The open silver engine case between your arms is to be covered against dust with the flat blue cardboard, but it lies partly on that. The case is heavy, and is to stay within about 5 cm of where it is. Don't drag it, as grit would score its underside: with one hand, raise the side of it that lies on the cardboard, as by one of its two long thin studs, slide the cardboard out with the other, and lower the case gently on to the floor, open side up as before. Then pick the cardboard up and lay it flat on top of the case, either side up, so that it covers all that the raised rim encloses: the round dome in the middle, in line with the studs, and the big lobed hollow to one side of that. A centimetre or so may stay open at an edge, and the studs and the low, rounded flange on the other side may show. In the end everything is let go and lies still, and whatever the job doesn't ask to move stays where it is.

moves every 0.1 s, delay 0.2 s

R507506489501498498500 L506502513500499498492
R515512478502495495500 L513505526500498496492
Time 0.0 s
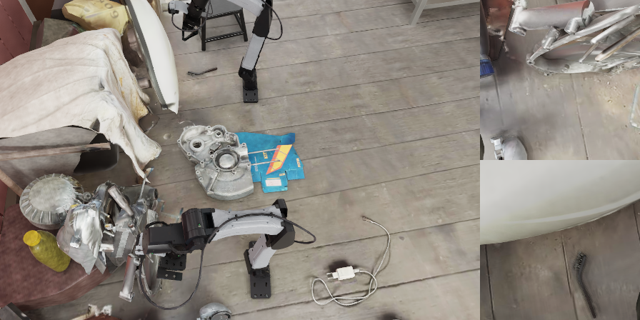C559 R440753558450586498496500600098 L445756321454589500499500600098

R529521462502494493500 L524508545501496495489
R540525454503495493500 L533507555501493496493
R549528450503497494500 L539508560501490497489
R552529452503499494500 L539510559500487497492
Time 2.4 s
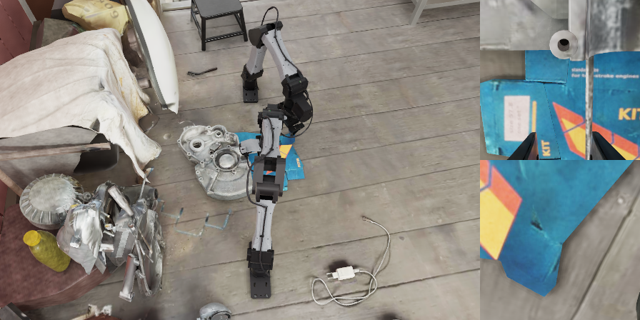C559 R548812477495600500448497586098 L521806432489599492484506598032

R509514499 L509510510503497498500
R503511505 L506506504
R502508505 L505505501
R502506504 L504505499
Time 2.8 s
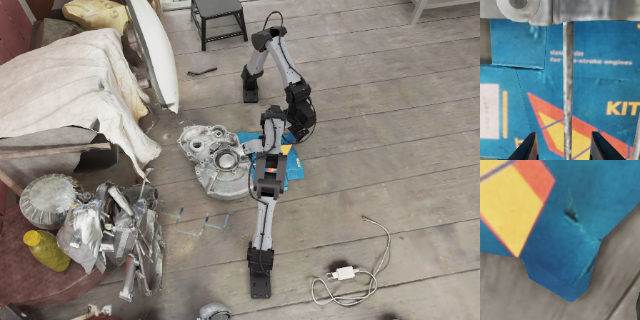C559 R553817474500600499448501585098 L524812437492600496480502598032

R502506504 L504504500
R502506504 L504504500
R502506504 L504504500
R502506504 L504504500
R502506504 L504504500
R502505503 L504504500
R501503502 L504504500
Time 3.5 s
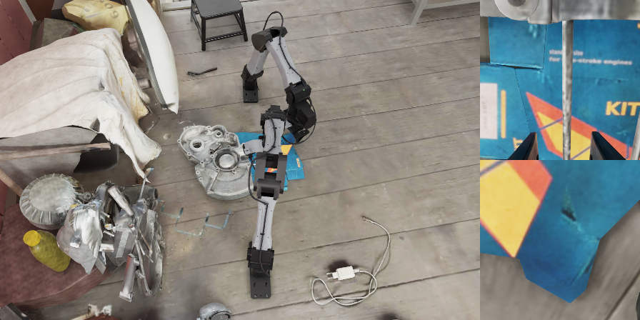C559 R554818474500600499448500585098 L524812437492600496480502598032

L504504500
L503504500
L501503500
L500502500
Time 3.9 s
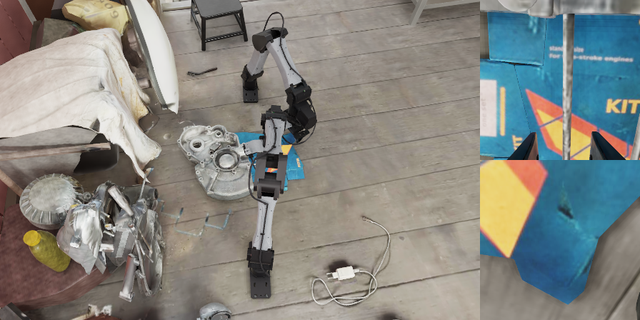C559 R554819475499600501448499585098 L525812437492600496480502598032

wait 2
R500507499 L500510501
R500513498 L500517502499501500500
R499516499 L499520501
R499513501 L499517500
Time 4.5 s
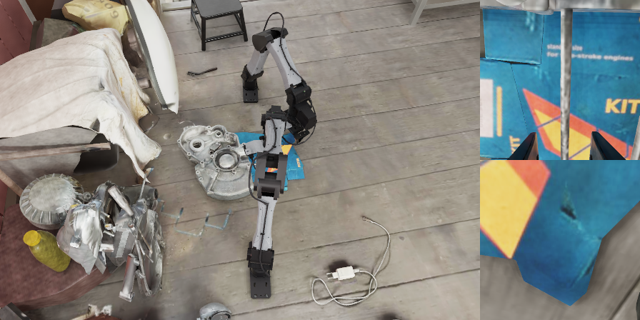C559 R554820474500600500448500585098 L525814438493600497479502598032

R499510500 L499513499
R499507499 L499510499500502500500
R499508500 L499510499
R499508500 L499509499
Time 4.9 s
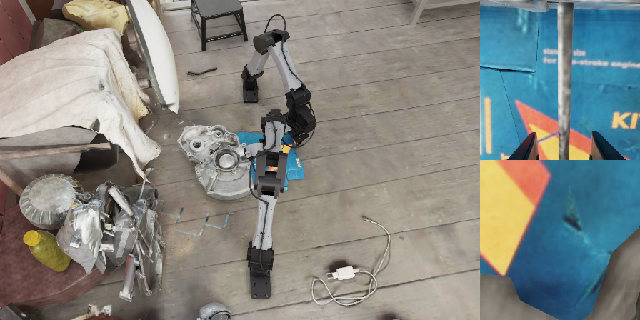C559 R554824474500600500448500585098 L525819438493600496479503598032

R499505500 L499505500
R499506500 L499503500
R499507500 L499502500
R499506500 L499502500
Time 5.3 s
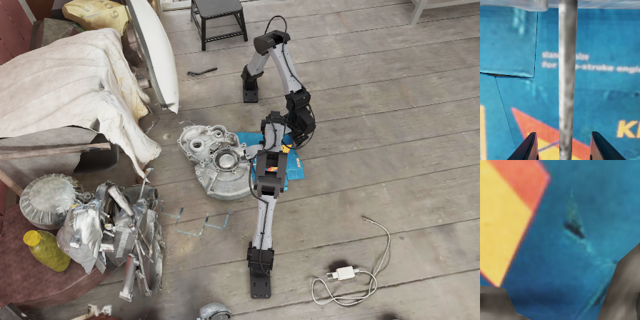C559 R554826474500600500448500585098 L525821438493600496479503598032

R498505501 L499502500
R498505501 L499502500
R498505501 L499501500
R498505501
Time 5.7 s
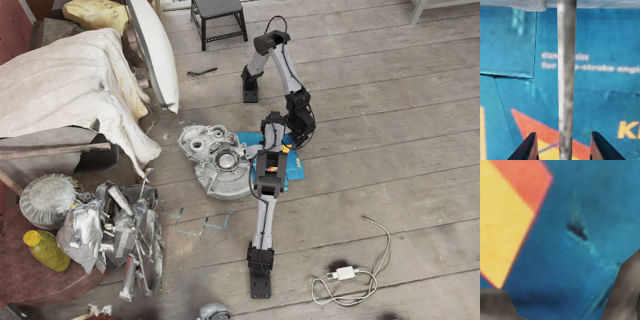C559 R554827474500600500448500585098 L525822438493600496480503598032

R498505501
R498505501
R498505501
R498505501
R498505501
R498505501
R498505501
R498505501
R498505501 L499500500500501500467
R498505501 L500500500500501500467
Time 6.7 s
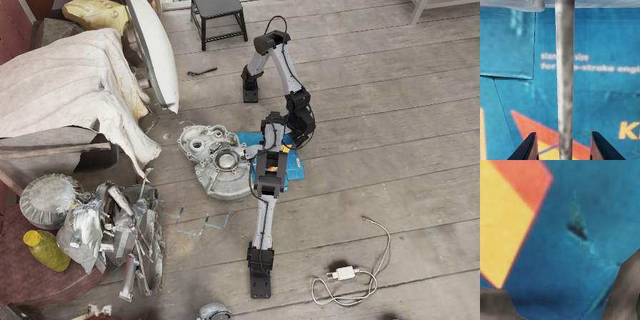C559 R554827474500600500448500585098 L525822438493600495481503598032

R498505501 L500500500500501500490
R498505501 L500499499499501500494
R498505501 L500500499499501500494
R498505501 L500499500500501500494
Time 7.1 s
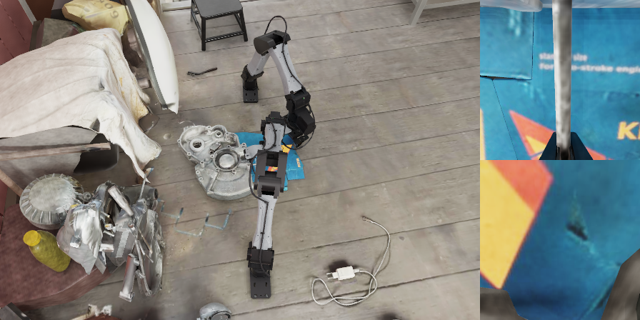C559 R554827474500600500448500585098 L525822438493600496481503598006

R498504501 L500491502501501497494
R498503501 L499483503502501495494
R498503501501500501460 L500474505503501492494
R499503501501500501460 L499466506504501490494
R499503500500499501460 L498460508506501488494
R499502499500500500460 L498456510508501489494
R499502500500499500460 L498458512509500490494
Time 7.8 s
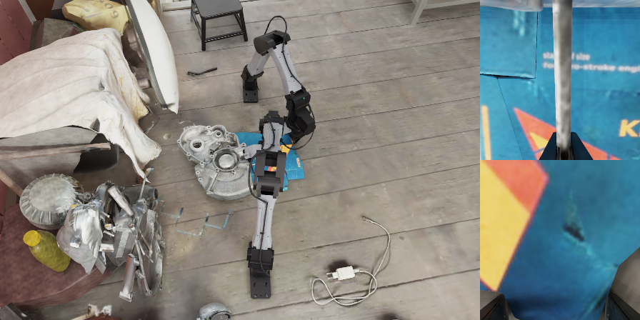C559 R554827474499600501448499585057 L525821438496600494482505598006

R499502500500499500460 L498455515510499491494
R499503500500499501460 L497453516511499491494
R499502500 L498455516512499492494
L498458516512499494494
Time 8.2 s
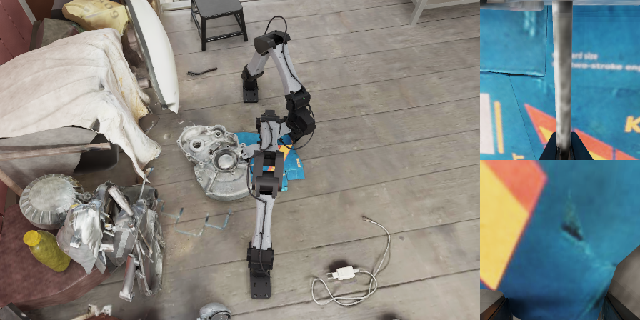C559 R554827474499600501448499586055 L525819436503600491483509598006

R499500500 L498463515512499496494
R499499500 L499466515511499497494
R499498499 L499469515511499498494
R499497499 L500472514511499499494
R500496499 L500474513510499500494
R500496498 L500477511509499501494
R500496498 L500477511509499501494
R500496498 L500476511509499500494
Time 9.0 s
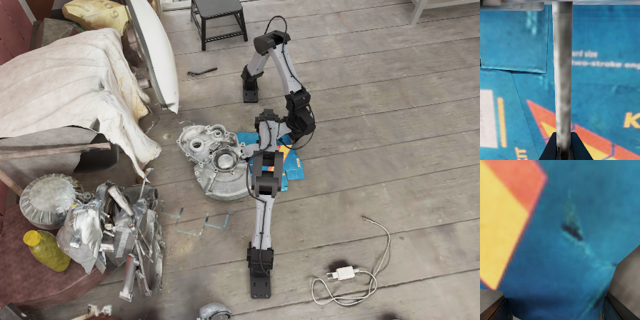C559 R554827474499600501448499586055 L525818436503600491483510598006

R500496498 L500475511509499500494
R500496498 L500475511509499500494
R500496498 L500474511509499500494
R500496497 L500474511509499500494
R500496497 L500474511509499500494
